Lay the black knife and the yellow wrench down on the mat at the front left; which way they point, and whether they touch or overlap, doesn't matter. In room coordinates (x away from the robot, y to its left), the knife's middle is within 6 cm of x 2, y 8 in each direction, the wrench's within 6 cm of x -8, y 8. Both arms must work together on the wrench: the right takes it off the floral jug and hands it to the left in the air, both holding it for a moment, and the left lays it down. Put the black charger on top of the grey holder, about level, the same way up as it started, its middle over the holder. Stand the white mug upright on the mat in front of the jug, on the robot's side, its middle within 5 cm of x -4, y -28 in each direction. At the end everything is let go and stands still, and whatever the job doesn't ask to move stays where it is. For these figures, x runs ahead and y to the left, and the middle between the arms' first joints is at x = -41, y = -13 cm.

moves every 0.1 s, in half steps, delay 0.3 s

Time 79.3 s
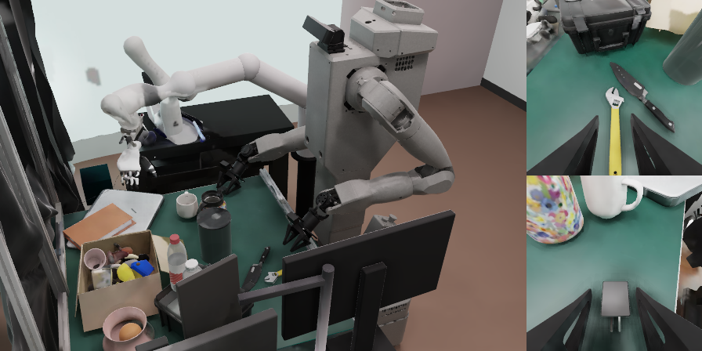C535 R449846718441558443431501572060e586787757 L520819595434562457445500584041e660771646

R500498500500500500467
R500498500499500502467
R500498500499500502467
R506472502
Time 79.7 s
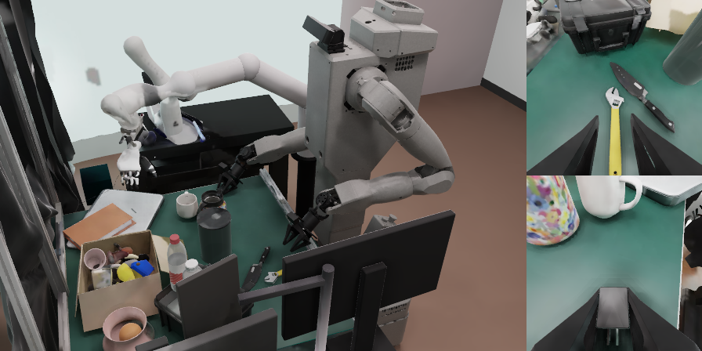C535 R448847718441558444432500573034e585787756 L520819595434562457445500584041e660771646

R511446504
R518412504497498501490
R518392509497500503490
R511426510
R506472502
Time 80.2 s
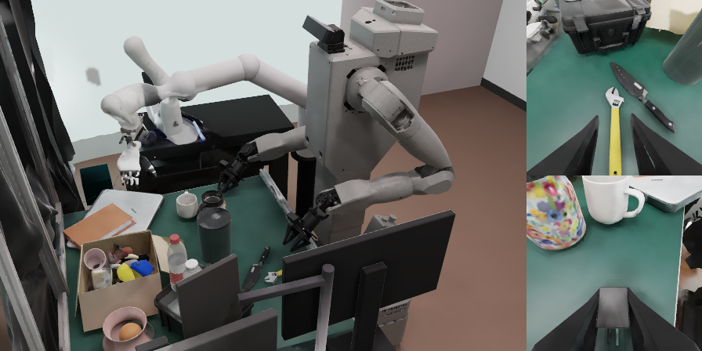C535 R450838717442557443431501572033e588786757 L520819595434562457445500584041e660771646

R504506501
R501504498
hold
hold
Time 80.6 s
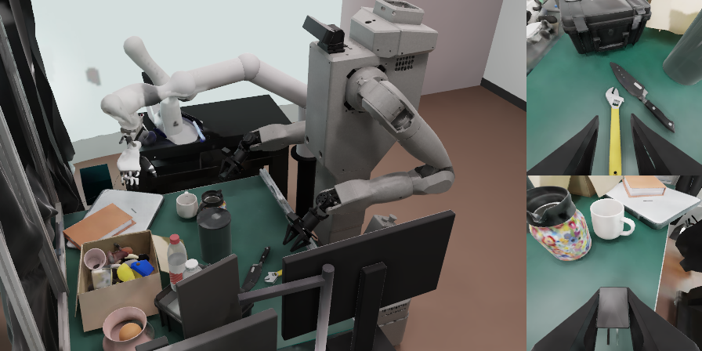C535 R451828719440556443431500573033e592784759 L520819595434562457445500584041e660771646

hold
R510482478497498501490
R519466454497498503490
R532444424495496507490
R541432406493494508490
R543432405492494505490
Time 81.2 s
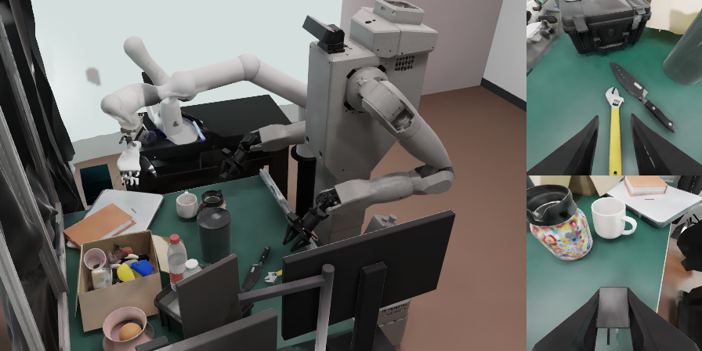C535 R452826716440555442431500572033e593784757 L520819595434562457445500584041e660771646

R538432414493496506490
R528442425495498507490
R522452434496498505490
R512464438497498503490
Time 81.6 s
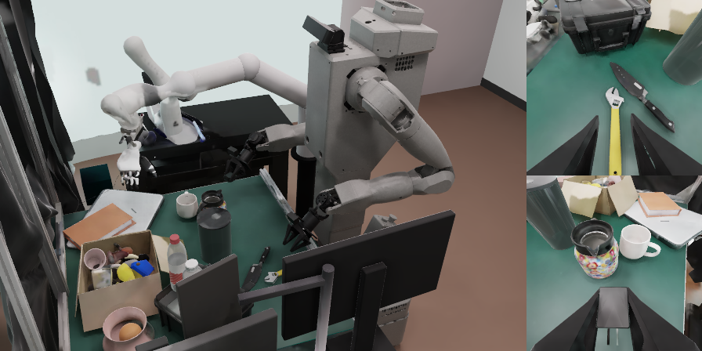C535 R460813697440550437428501569033e599783752 L520819595434562457445500584041e660771646

R508466439
R501468434499498502490
R494466430497496503490
R487470431
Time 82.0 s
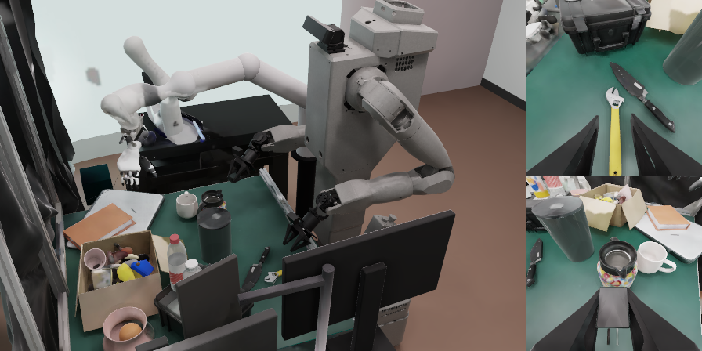C535 R464807684441548435427501568033e601784747 L520819595434562457445500584041e660771646

R484474432499498502490
R481480429e456518482
R477480430502498501490e449520481
R476484432
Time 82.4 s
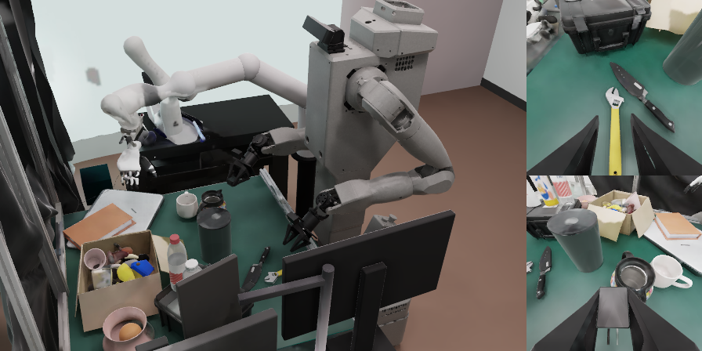C535 R463801668442546433425501566033e596787741 L520819595434562457445500584041e660771646

R475484433502496501490
R476482432
R478482426500496500490
R478482426e449512464
